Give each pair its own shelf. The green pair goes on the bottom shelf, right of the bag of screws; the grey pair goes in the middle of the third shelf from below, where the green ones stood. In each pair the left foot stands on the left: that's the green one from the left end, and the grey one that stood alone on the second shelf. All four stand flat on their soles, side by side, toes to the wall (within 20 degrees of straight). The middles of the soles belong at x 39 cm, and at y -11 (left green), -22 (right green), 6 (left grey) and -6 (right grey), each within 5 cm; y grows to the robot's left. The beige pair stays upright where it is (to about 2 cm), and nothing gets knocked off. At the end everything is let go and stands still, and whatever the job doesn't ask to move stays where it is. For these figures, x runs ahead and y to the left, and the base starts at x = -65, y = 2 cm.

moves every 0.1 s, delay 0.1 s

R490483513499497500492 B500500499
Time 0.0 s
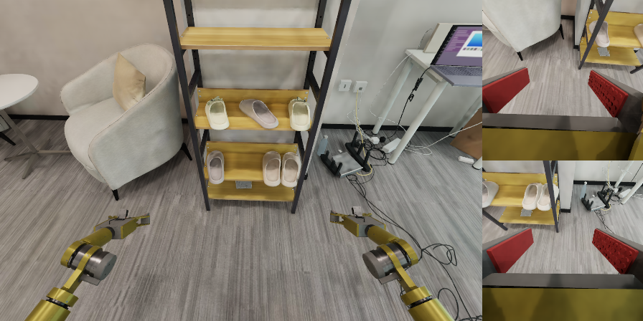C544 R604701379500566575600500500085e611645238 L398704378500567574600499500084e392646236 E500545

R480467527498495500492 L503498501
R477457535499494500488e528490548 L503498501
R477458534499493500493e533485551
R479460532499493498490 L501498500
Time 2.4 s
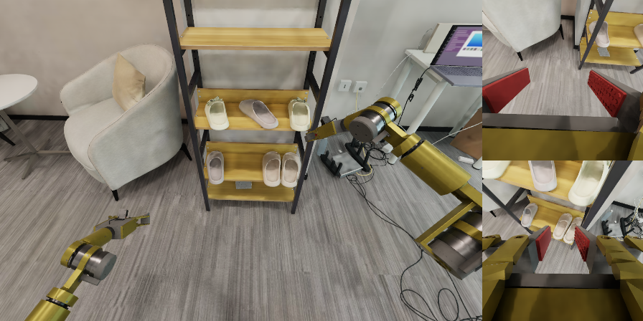C544 R571643426480575563595499531037e624602307 L398704378500567574600499500083e392646236 E500545

B519499513
B519498513
B519498513
B519498513
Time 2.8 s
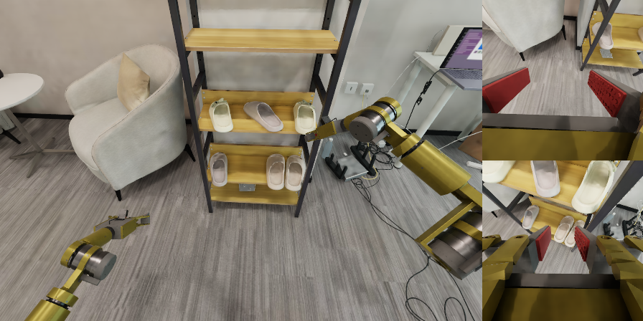C544 R571643426480575563595499531037e624602307 L398704378500567574600499500083e392646236 E500545

B519498513
B519498514
B519498514
B518498514
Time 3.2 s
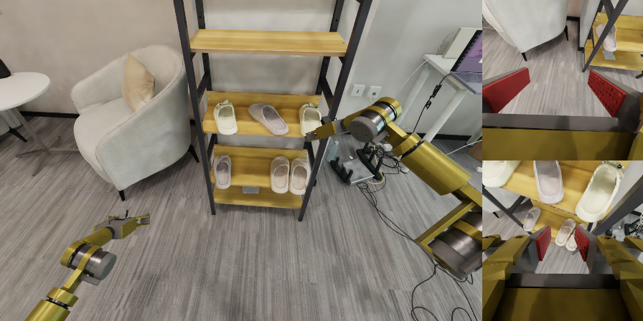C544 R571643426480575563595499531037e624602307 L398704378500567574600499500083e392646236 E500545

B518498514
B518498514
B519498514
B519498514
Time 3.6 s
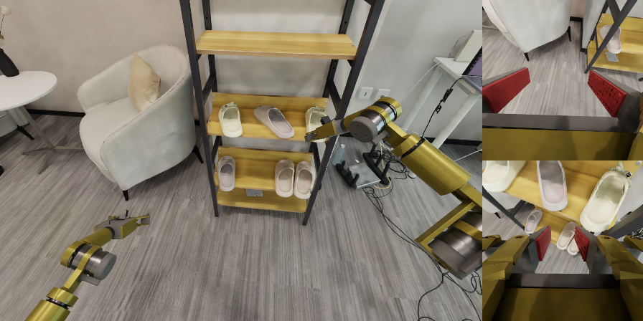C544 R571643426480575563595499531037e624602307 L398704378500567574600499500083e392646236 E500545

B519498513
B519498513
B519498513
B518498514
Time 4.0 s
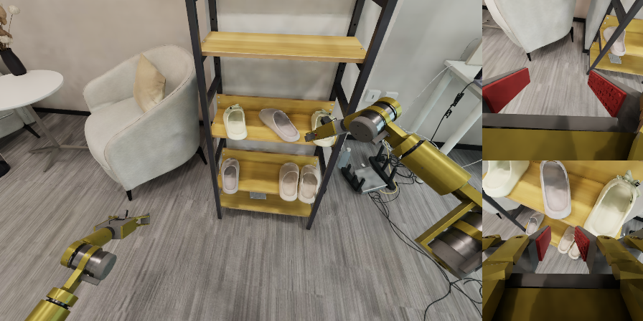C544 R571643426480575563595499531037e624602307 L398704378500567574600499500083e392646236 E500545

B518498514
B518498514
B519499514
B519499514
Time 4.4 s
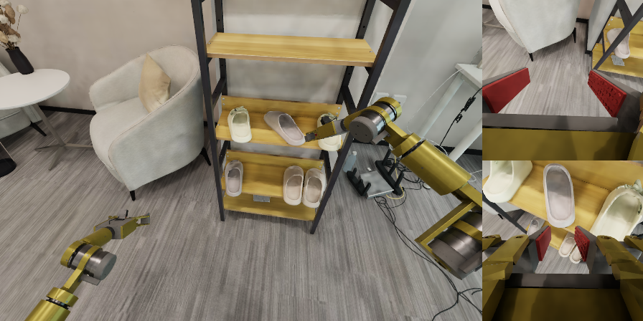C544 R571643426480575563595499531037e624602307 L398704378500567574600499500083e392646236 E500545

B519499513
B519499514
B519500514
B519500514
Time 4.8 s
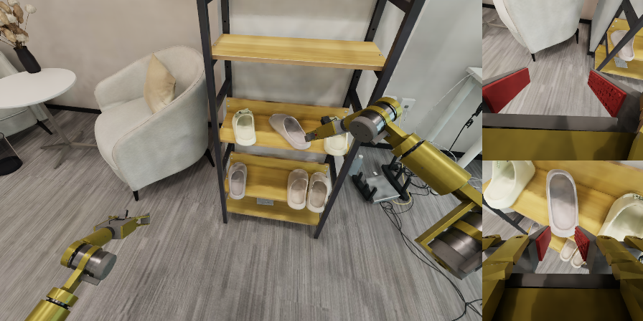C544 R571643426480575563595499531037e624602307 L398704378500567574600499500083e392646236 E500545

B519500514
B519500514
B519500514
B519500514
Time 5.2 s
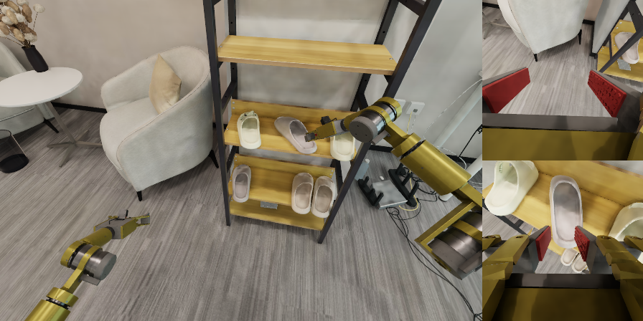C544 R571643426480575563595499531037e624602307 L398704378500567574600499500083e392646236 E500545

B519500513
B519500513
B519500513
B519500514
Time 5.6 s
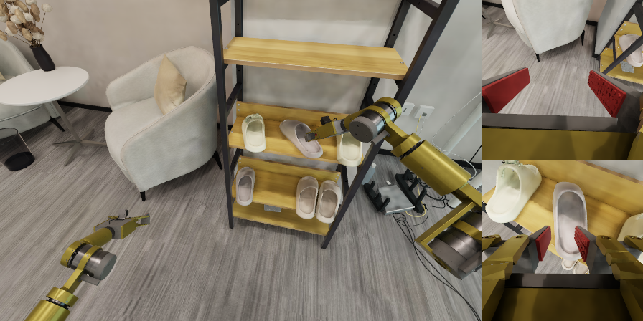C544 R571643426480575563595499531037e624602307 L398704378500567574600499500083e392646236 E500545

B519500514
B514500510
B509500507
hold
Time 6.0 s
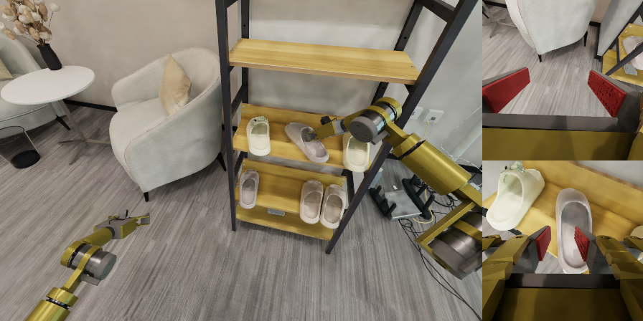C544 R571643426480575563595499531037e624602307 L398704378500567574600499500083e392646236 E500545

hold
hold
hold
hold
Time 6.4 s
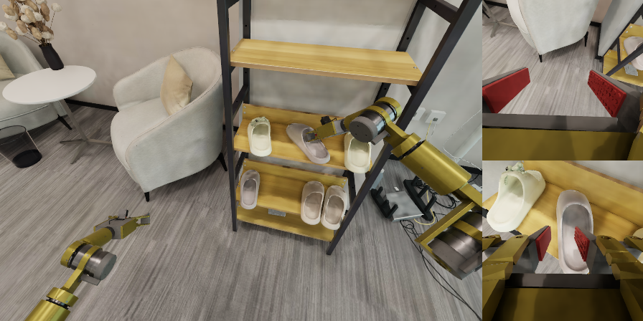C544 R571643426480575563595499531037e624602307 L398704378500567574600499500083e392646236 E500545

R498505503
R497509507
R497511508e506490504
R496511508e509486505
R498509508
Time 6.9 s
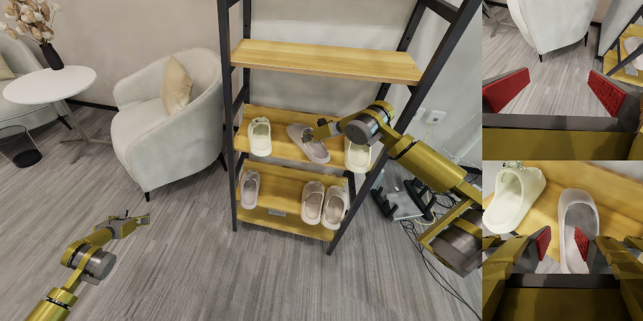C544 R569647428480575563595500531037e623600308 L398704378500567574600499500083e392646236 E500545

R498509508
R497510509
R496510508501499501500e503488505
R496510508e504486506
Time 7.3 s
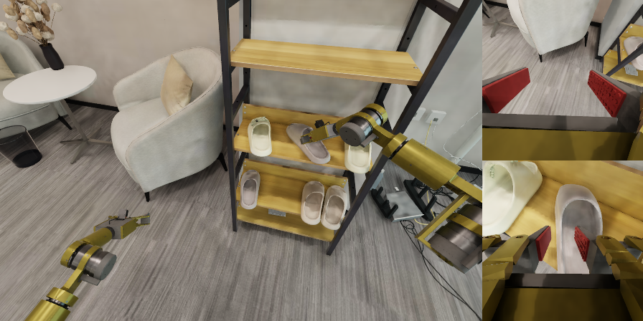C544 R568651432479574564595500531037e622597310 L398704378500567574600499500083e392646236 E500545

R501510509
R498508507
R496507506
R498506504e497493504
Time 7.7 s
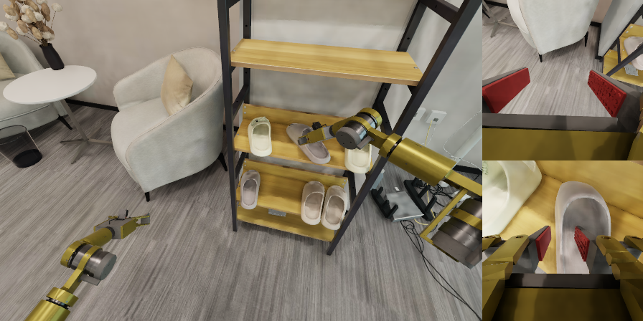C544 R568655435479574564595499532037e622594312 L398704378500567574600499500083e392646236 E500545

R498503503e500492504
R501501502500500499462
R500500501500500500462
R499499500500500500474
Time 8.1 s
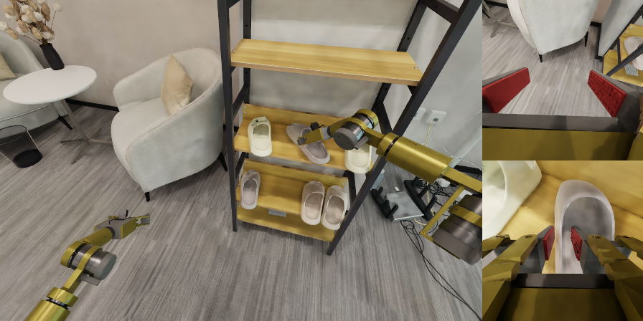C544 R567656437479574564595499532018e621592313 L398704378500567574600499500083e392646236 E500545

R500500500500500500490
R500501500500500500495
R500501500500500500495
hold
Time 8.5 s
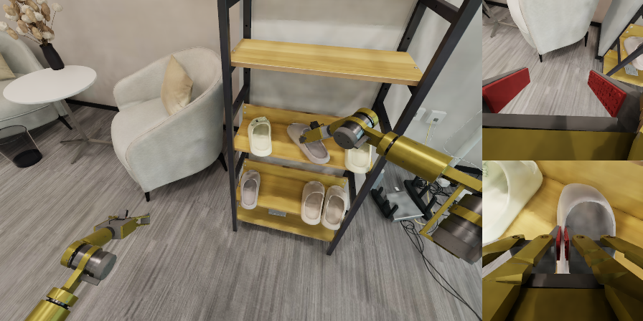C544 R566655437479574564595500532005e622592313 L398704378500567574600499500083e392646236 E500545

R497479489
R495458478
R497471487
R499492500
hold
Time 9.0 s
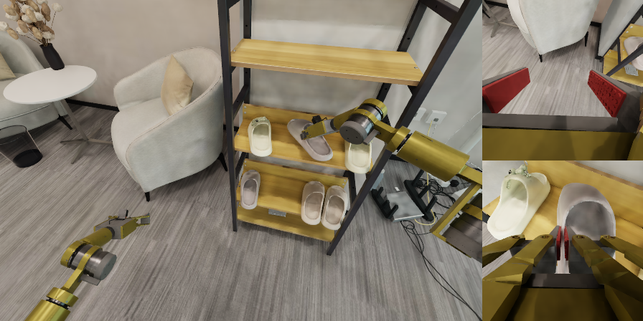C544 R565645431479574564595500532004e626591312 L398704378500567574600499500083e392646236 E500545

hold
hold
hold
R502501499500507500496
R505502498500514500496
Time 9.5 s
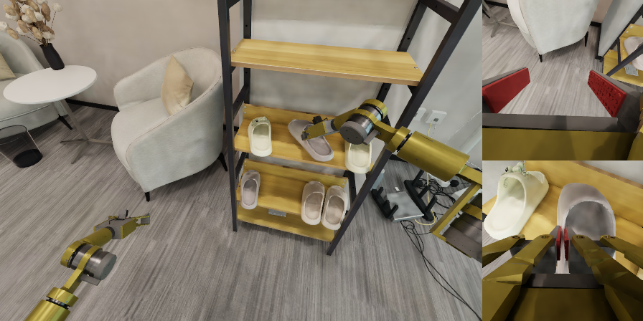C544 R566646431481574564596500529004e625591312 L398704378500567574600499500083e392646236 E500545

R504503497499515500496
R503502498500515500496e475516499
R503502498500515500496e471517499
R501504496499516501496
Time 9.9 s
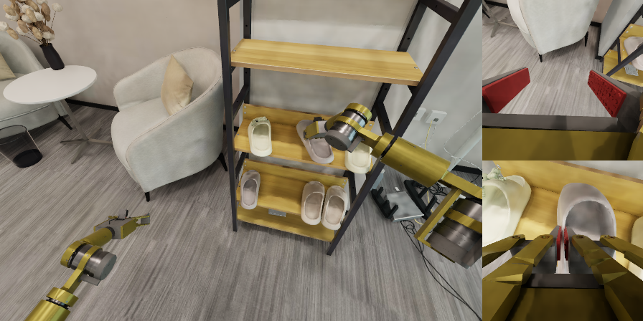C544 R569647430496574567600499506004e618595312 L398704378500567574600499500083e392646236 E500545

R503502498500515500496
R503503498500515500496
R503502498500516500496
R503502498500515500496e469499502
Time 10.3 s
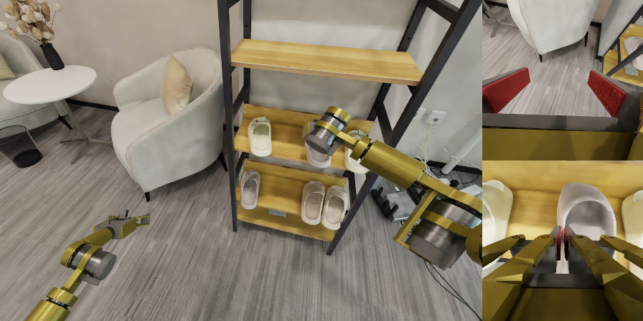C544 R571648429512575565598500481004e607597313 L398704378500567574600499500083e392646236 E500545

R502506502500509500496e478501500
R499511504
R501512505500502500496
R501509505
